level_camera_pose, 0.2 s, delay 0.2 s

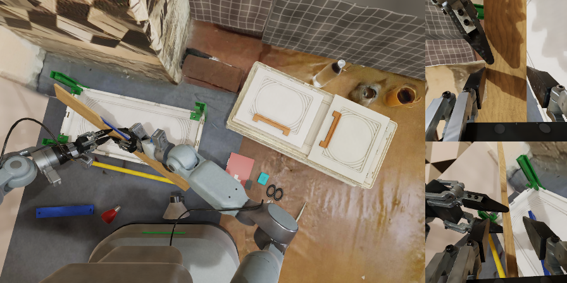R -376 871 107, -89 31 33, 45 54 71, 44. L -404 883 106, 70 55 46, -40 83 -39, 50. Camera 1137, -2 100 9, 100 2 0
R406718277411531533545554571044 L399721277570555546460583461050

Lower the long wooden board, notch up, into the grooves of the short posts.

R404719278411531533545554571000 L399721277569555546460583461007
